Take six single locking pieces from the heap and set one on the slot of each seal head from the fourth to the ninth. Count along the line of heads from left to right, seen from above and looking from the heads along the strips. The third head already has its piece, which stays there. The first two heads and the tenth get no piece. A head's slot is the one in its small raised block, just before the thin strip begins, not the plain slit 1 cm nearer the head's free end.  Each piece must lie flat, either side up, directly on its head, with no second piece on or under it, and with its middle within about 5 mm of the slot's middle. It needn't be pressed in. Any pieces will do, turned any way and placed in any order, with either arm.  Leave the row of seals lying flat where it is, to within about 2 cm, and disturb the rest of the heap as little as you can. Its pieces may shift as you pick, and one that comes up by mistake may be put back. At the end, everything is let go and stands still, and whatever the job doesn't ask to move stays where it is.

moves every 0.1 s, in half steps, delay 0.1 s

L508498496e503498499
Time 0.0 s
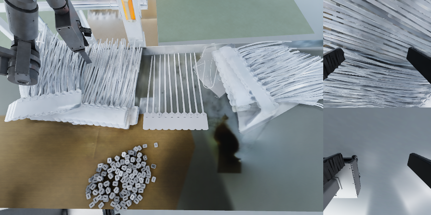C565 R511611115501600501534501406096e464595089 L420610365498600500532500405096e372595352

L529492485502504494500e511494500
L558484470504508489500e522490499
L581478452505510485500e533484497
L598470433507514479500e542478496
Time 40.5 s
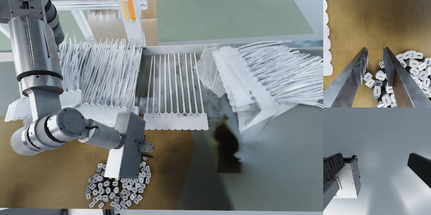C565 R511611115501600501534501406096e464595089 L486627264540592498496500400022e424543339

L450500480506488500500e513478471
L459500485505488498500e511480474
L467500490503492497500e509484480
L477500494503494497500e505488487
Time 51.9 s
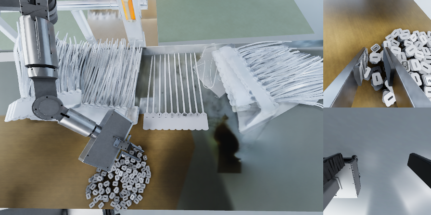C565 R511611115501600501534501406096e464595089 L479631264562573472464495407022e415549360

hold
L500500500500500500477
L500500500500500500477
L500500500500500500486
L500500500500500500486
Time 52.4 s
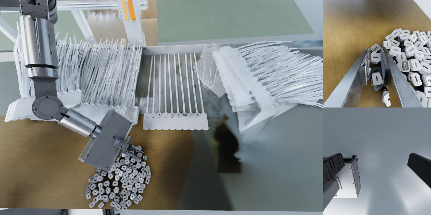C565 R511611115501600501534501406096e464595089 L479631264562573472464495407015e415548361

L500500500500500500486
L500488500
L500476500
L502472501
L502472501
L500482500
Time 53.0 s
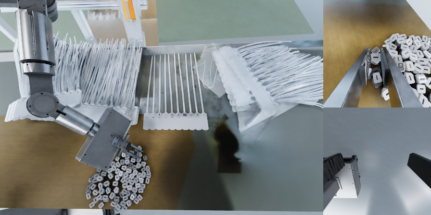C565 R511611115501600501534501406096e464595089 L479626264562573472464495407015e416546361

L500494500
hold
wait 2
L516506521502500501490e495500509
L555520573504500501490e483498536
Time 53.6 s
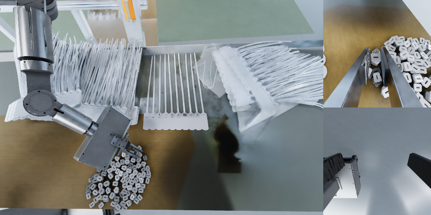C565 R511611115501600501534501406096e464595089 L481625266562573472464496407015e414545364

L593528633506498500490e467494563
L607524670507496498490e459492573
L593512667504496495490e459490566
L556502616501496496490e471492545
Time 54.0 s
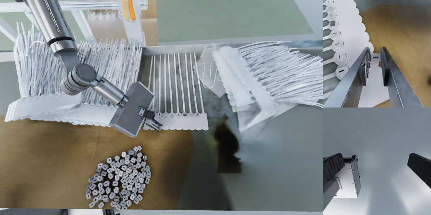C565 R511611115501600501534501406096e464595089 L501630298563573475464500407015e409544375

L521500548e488498517
L504500508
hold
hold
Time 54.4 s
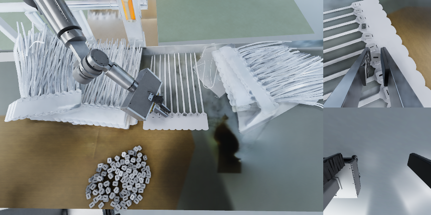C565 R511611115501600501534501406096e464595089 L504630304564573477466500406015e408541378

hold
L500502500503500510490
L501504498508500520490
L505498498507500515490
L507496498506502513490
L503502499507502517490
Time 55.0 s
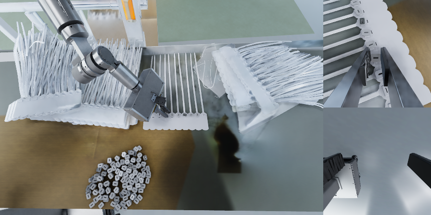C565 R511611115501600501534501406096e464595089 L504632304553583480465500406008e414532373

L504500499507500515492
L504500499504500508500
L503502499
L500500500
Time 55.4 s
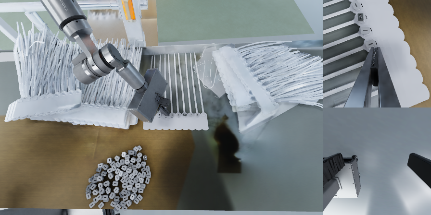C565 R511611115501600501534501406096e464595089 L504632304547587483465500406000e419525368

L500500500
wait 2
L500488500500500500538
L500476500500500500538
L502484501500500500516
L502496501
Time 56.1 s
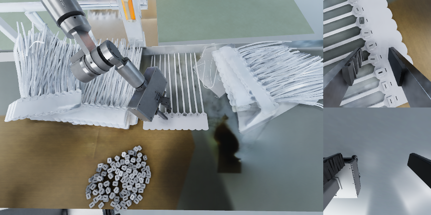C565 R511611115501600501534501406096e464595089 L504629304547587483465500406038e420524368

hold
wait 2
L500504500500500500494
L497506501500498500494
L497508501
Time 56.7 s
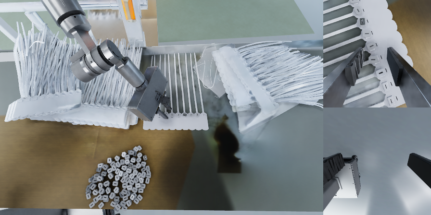C565 R511611115501600501534501406096e464595089 L504629304547587483466500406034e420524368

L498506499
L497506501
hold
L500502500
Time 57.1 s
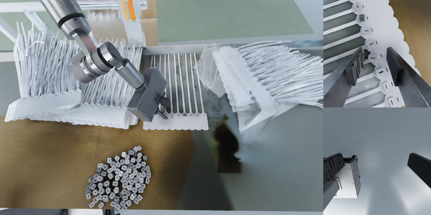C565 R511611115501600501534501406096e464595089 L504631304547587483466500406033e419525368

L500504500
L500506500
L501504498
L501504498
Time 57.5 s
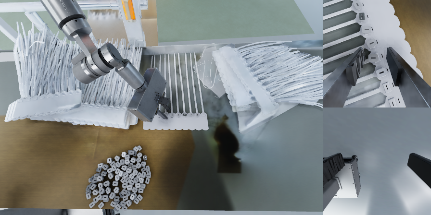C565 R511611115501600501534501406096e464595089 L504632304547587483466500406033e419525368

L500506500
L500506500
L500504500
L498504499
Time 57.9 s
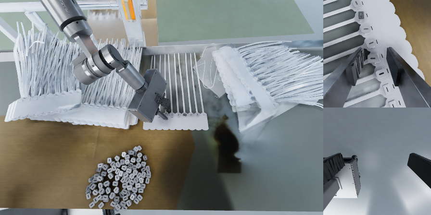C565 R511611115501600501534501406096e464595089 L504633304547587483466500406033e419526368

L498506499
L500506500
hold
hold
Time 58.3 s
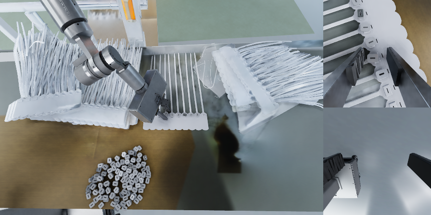C565 R511611115501600501534501406096e464595089 L504634304547587483466500406033e419527368

hold
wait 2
L500500500500498500484
L500500500500498500484
L500500500500500500495
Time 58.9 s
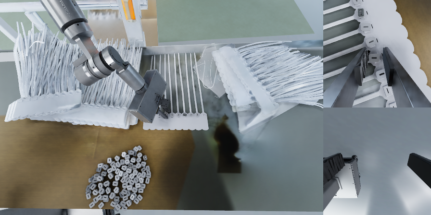C565 R511611115501600501534501406096e464595089 L504634304547587483467500406018e419527367

hold
hold
hold
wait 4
L500500500500500500513
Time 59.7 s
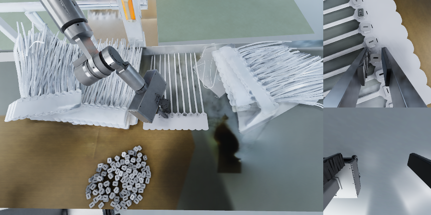C565 R511611115501600501534501406096e464595089 L504634304547587483467500406017e419527368

L500498500500500500513
L496488501
L489478502
L488476504
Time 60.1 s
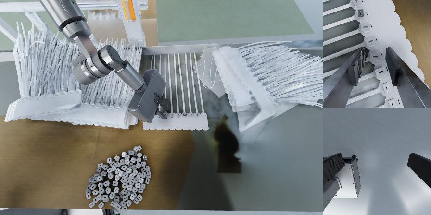C565 R511611115501600501534501406096e464595089 L503632304547587483467500406030e419526368

L490476505
L490476505
L490478505
L490476505
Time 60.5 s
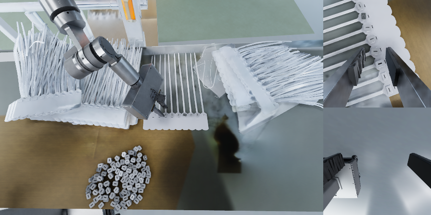C565 R511611115501600501534501406096e464595089 L500626305547587483467500406030e417523373

L488476504
L488476504
L488476504
L490474505
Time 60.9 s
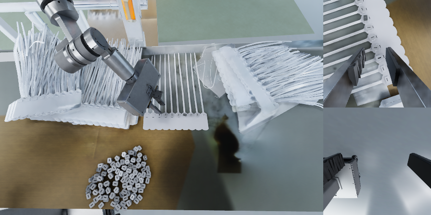C565 R511611115501600501534501406096e464595089 L497621306547587483467500406030e416520376

L490476505
L495488502
hold
hold
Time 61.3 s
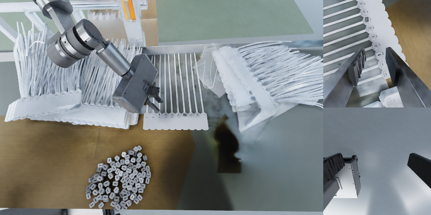C565 R511611115501600501534501406096e464595089 L496618307547587483467500406030e415519378

hold
hold
hold
hold
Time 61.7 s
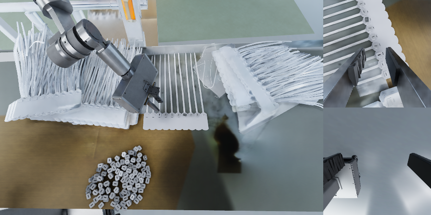C565 R511611115501600501534501406096e464595089 L496618307547587483467500406030e415519378

hold
hold
hold
hold
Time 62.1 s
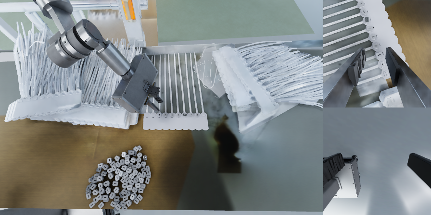C565 R511611115501600501534501406096e464595089 L496618307547587483467500406030e415519378

hold
hold
hold
hold
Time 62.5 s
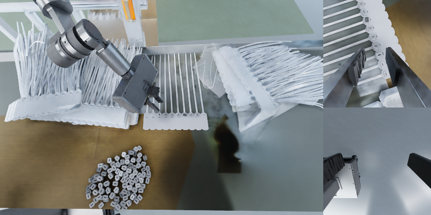C565 R511611115501600501534501406096e464595089 L496618307547587483467500406030e415519378

done
